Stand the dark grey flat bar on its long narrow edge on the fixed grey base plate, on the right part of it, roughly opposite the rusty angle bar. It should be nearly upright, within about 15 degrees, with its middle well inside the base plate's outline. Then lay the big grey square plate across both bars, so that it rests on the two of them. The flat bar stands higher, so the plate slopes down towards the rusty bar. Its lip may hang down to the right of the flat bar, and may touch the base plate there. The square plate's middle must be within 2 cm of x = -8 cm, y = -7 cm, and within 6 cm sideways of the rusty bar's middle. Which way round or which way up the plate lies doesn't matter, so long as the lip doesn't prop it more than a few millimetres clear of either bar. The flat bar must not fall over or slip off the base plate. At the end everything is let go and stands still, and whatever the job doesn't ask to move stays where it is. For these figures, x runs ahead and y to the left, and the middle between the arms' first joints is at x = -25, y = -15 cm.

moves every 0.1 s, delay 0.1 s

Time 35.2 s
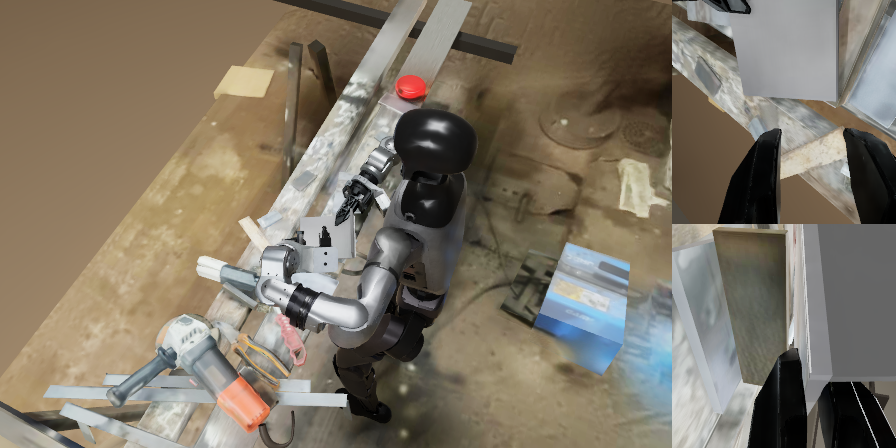C556 R500761428445523420490403479006e562752491 L483745404517579559494560420029e505715351

R504499495
R504499495
R504499495
R504498495
R504498495
R504498495
R504498495
R504498495
R504498495
R503499496
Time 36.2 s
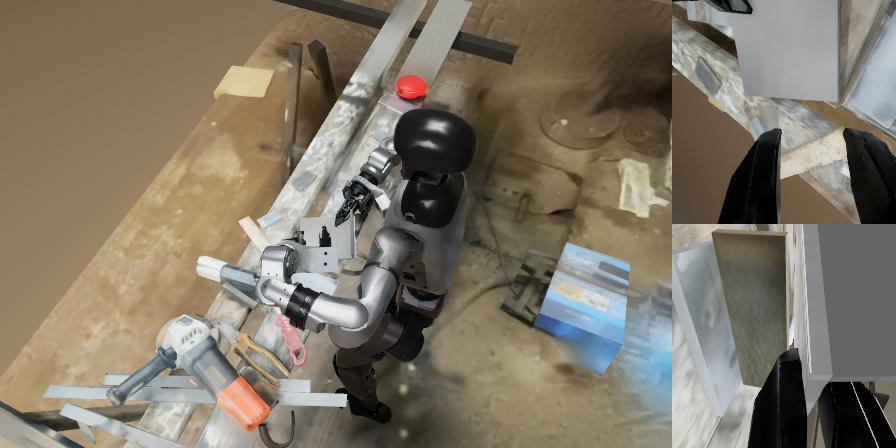C556 R500761428444523420490403479006e562752491 L483745404517579559494560420029e505715351

R503498497
R502498498
R502498498
R501498499
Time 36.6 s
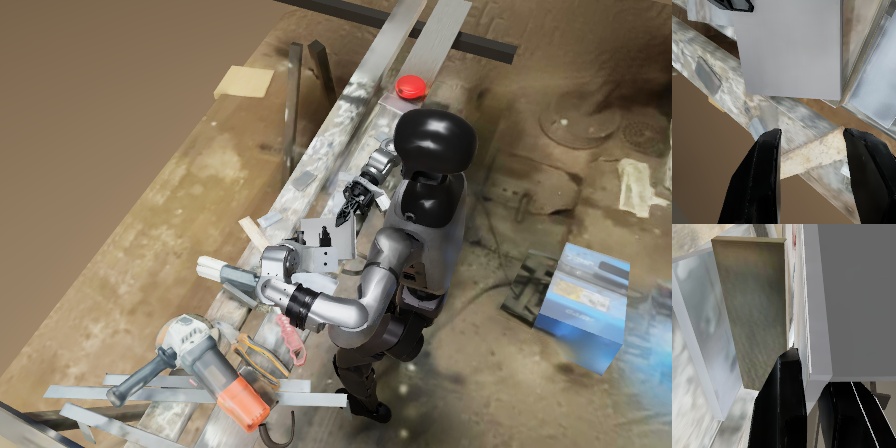C556 R501761427445523420489403480006e563752491 L483745404517579559494560420029e505715351

R501498499
R501498499
R501498499
R501498499
R501498499
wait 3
R500499500500500500514
R500500500500500500507
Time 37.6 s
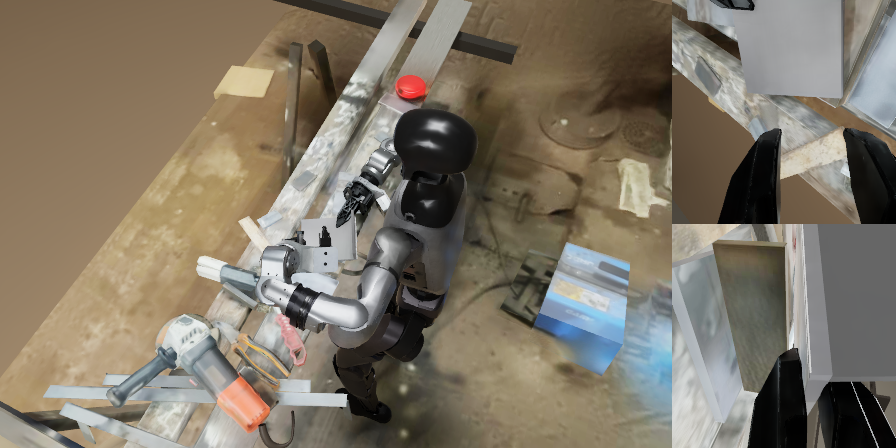C556 R501761427445522419490403480007e563752491 L483745404517579559494560420029e505715351

R500502501500500500514
R499505503501500500507
R499507503502500500516
R498508504502501499512
